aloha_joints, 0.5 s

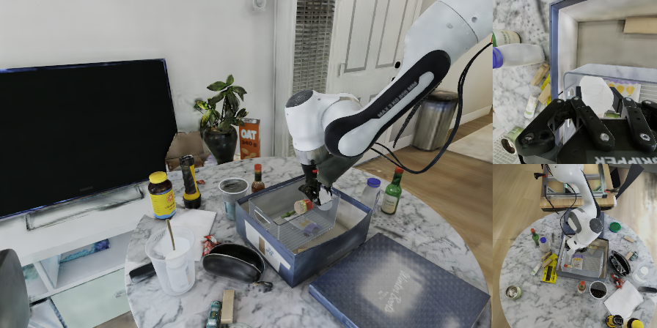R joints -33 37 38 -110 -52 122 47, 580 -38 123, -10 -34 -94, 16 92 -35, 46. Camera 252 595 587, 65 -61 -45, -69 -72 -2
[-0.568, 0.650, 0.671, -1.926, -0.912, 2.133, 0.824, 0.52]

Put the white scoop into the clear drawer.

[-0.497, 0.739, 0.586, -1.886, -0.983, 2.210, 0.890, 0.07]
